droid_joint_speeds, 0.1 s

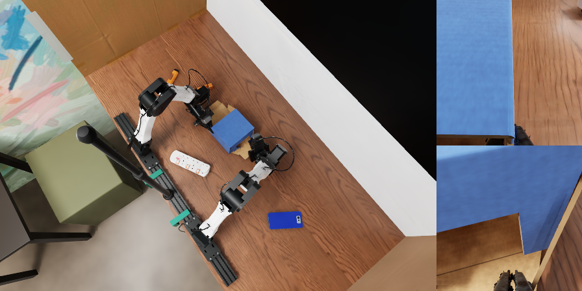R joints 11 130 82 -10 -53 -53, 454 -30 46, 16 83 -53, 98 -19 1, 0. L joints 6 118 61 -38 71 96, 332 128 74, 7 -94 -33, -100 -8 -1, 2. Camera 56 -272 1349, 19 24 -95, 81 -59 1

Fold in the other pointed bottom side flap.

[-0.05, 0.14, 0.27, -0.19, -0.03, -0.08, 1.00, 0.00, 0.00, 0.00, 0.00, 0.00, 0.00, 1.00]
